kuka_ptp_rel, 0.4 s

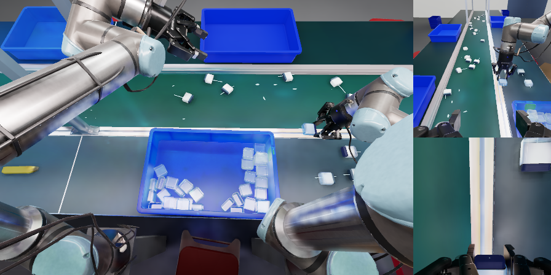R joints 54 -86 130 -131 -79 -126, 432 -405 60, 7 18 -98, -100 0 -7, 43. L joints 66 -79 101 -142 -139 -128, 540 13 349, 0 -82 -57, -100 0 0, 75. Camera 74 -7 765, 41 2 -91, 2 -100 -1

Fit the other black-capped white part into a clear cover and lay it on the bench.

R: PTP_REL {A1 -3.71, A2 -0.22, A3 3.74, A4 -3.13, A5 -2.86, A6 -3.67}
R: GRIP(2.4)
L: GRIP(76.4)
